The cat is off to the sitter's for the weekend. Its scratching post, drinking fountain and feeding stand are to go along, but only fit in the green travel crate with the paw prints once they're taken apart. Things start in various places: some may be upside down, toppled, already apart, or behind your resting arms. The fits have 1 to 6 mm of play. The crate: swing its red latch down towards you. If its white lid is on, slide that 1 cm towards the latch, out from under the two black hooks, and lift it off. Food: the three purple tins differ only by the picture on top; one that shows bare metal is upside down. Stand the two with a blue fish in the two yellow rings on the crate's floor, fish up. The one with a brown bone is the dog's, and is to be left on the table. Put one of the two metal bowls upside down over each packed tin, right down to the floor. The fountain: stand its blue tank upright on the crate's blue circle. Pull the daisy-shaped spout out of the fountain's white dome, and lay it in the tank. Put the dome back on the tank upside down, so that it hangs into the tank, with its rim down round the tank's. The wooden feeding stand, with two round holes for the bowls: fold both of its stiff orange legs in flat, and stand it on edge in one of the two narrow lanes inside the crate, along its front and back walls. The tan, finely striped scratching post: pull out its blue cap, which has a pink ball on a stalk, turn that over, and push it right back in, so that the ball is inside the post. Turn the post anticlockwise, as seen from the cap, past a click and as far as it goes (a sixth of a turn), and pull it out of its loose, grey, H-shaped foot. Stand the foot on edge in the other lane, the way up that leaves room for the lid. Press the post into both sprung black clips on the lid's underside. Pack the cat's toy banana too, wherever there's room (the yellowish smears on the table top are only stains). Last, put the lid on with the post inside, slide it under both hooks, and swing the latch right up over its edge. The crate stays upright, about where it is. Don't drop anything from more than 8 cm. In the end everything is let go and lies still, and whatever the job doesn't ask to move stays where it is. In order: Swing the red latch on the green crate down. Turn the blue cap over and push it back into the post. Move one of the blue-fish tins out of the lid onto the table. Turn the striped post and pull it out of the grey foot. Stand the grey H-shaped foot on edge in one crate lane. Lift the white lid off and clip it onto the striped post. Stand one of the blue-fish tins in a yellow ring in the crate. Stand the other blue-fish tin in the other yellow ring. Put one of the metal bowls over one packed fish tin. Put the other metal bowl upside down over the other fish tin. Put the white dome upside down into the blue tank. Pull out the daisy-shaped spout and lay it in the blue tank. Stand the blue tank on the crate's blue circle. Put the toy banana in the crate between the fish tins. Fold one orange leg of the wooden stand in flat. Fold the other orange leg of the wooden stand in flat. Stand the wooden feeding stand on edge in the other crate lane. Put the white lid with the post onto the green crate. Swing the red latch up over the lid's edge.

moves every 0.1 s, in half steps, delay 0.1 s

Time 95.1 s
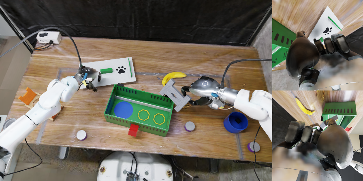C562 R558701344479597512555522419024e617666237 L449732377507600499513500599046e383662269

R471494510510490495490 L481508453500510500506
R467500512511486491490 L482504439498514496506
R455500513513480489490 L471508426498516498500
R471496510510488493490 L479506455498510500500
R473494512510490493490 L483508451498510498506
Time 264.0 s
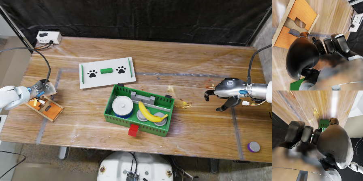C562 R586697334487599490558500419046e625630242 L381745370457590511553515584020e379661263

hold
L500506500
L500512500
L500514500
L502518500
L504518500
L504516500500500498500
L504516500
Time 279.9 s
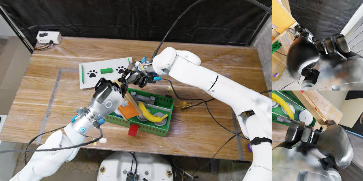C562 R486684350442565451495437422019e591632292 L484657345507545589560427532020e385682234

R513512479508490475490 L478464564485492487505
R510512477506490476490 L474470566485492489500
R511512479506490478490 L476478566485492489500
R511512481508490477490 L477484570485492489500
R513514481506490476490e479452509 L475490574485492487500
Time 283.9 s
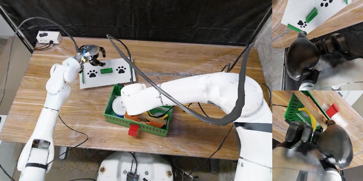C562 R499716334509591460480462410018e561603298 L460719409538592510489494599035e413682280

L502538506494498494500
Re490480495 L500538506496498496500
Re490480495 L502540502
R502498504 L504530500498500498500
L504524500498500498500
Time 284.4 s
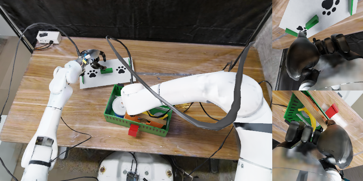C562 R499716334509591460480462410018e560601298 L460728410540591507487498599035e416682282

L502520502
L504516502498500498500
L502514502
Re494486496 L502514502
Re494486496 L504516500498498498500
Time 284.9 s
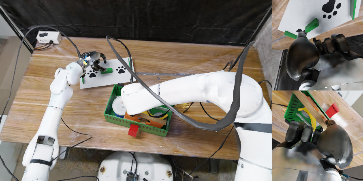C562 R498716333508591459480461410018e560601298 L459732411541591506487499599035e417681283

L504512500
L504504500
hold
hold
hold
R500506498
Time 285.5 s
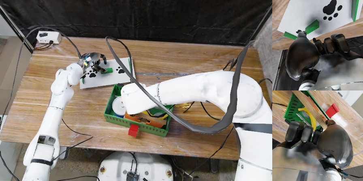C562 R499716334509591459480462410018e559600297 L460734411541591506486500599035e417681283

R500512496502500500490
R500512494
R499514488500500498490
R497516488
R495514490502500498490
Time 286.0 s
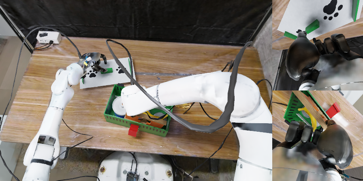C562 R499719333509592461479463409018e558601298 L460733411541591506486500599035e417682283

R495514492e484498501
R493514492e484496499
R500510498
R502512500
R500514498
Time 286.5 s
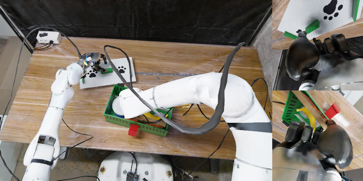C562 R499721333510592462479465409018e556602298 L460733411541591506486500599035e417682283

R500516496
R500516498
R500516498
R500514498
R500516498e490502501
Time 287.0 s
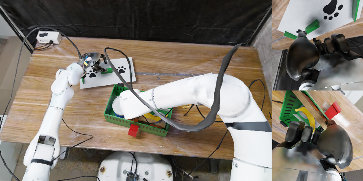C562 R499725332510592462479464409018e555604299 L460733411541591506486500599035e417682283

R498516498e490502501
R502512500
R500512500
R500516498
R500516496
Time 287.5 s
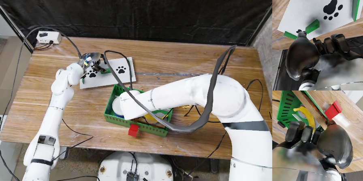C562 R498727332510592462479464409018e554605299 L460733411541591506486500599035e417682283

R500516498
R500516498
R500514498
R500510498
R500500500
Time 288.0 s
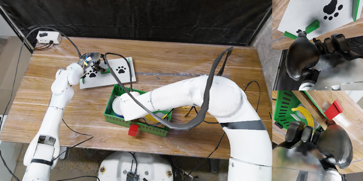C562 R498730333510592462479465409018e554607299 L460733411541591506486500599035e417682283

R500500500
hold
hold
hold
R500500502500500500514
R502498504500500500507
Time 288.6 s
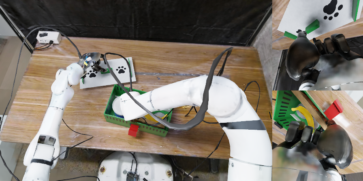C562 R498730333510592462479464409018e554607299 L460733411541591506486500599035e417682283

R502498506500500500511
R502498506500500500506
R502468504
R500440500
R498432504
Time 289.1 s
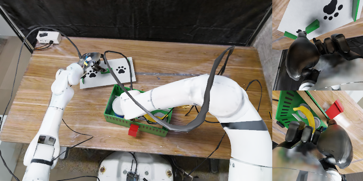C562 R499725333511592461479464409025e555603298 L460733411541591506486500599035e417682283

R504432522499502508500
R514434533495502512500
R519442539497504512500
R525452546493504515506
R528458556489504521506
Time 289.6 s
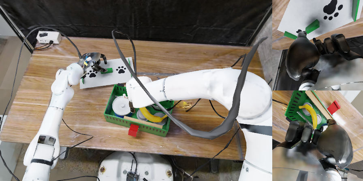C562 R500711339502590456483457411028e563595295 L460733411541591506486500599035e417682283

R537458570489508521500
R529474548493508513500
R525474544493506515500
R523468547489502521500e544522497
R537462566490506523500
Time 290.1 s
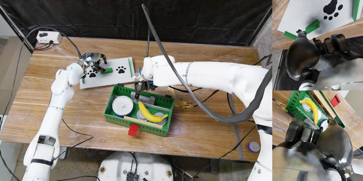C562 R506702352487585449489448415030e573595293 L460733411541591506486500599035e417682283

R525478544491506515500
R527478540493504515508
R531470542489502521508
R542470551491504521505
R555476542495504520506
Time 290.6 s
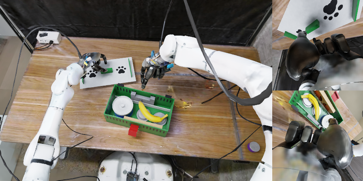C562 R513695363473578443496440420036e580601293 L460733411541591506486500599035e417682283

R560480530496500522506
R558486524495500516500
R563494514499500514506
R566496499503496516506
R578498497503498514500
